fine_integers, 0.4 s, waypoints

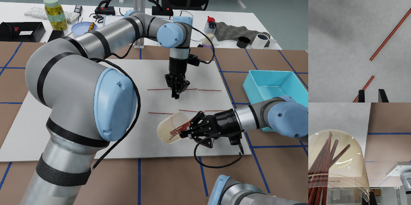R 289 -151 169, -1 87 -50, -100 -1 1, 4. L 528 -166 90, -41 -3 -91, -77 -53 36, 18. Camera 4 2 711, 61 -9 -79, -5 -100 7
28922,-15083,16851,-15922,15830,9248,411,52768,-16551,9033,25189,-13788,-5183,1783

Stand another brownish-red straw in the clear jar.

28906,-15100,16829,-15931,15824,9243,0,63638,-20632,6374,23038,-21449,40,1754
